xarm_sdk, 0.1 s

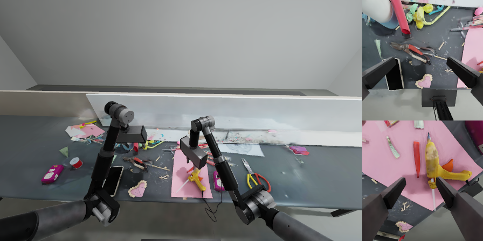R 516 -58 81, 0 1 -100, -80 -60 0, 47. L 569 244 178, 21 0 -98, 0 -100 0, 82. Base. Camera 139 1 711, 77 0 -63, 0 -100 0
right.set_servo_cartesian([515.7, -57.5, 81.1, -179.9, 0.4, -53.2])
right.set_gripper_position(491)
left.set_servo_cartesian([569.0, 244.2, 178.5, 179.7, -11.9, 0.1])
left.set_gripper_position(850)
base.move(0.0, 0.0, 0.0)

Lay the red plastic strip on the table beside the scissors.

right.set_servo_cartesian([520.0, -47.0, 57.6, -179.4, -0.1, -53.4])
right.set_gripper_position(477)
left.set_servo_cartesian([569.1, 244.3, 178.5, 179.7, -11.9, 0.1])
left.set_gripper_position(840)
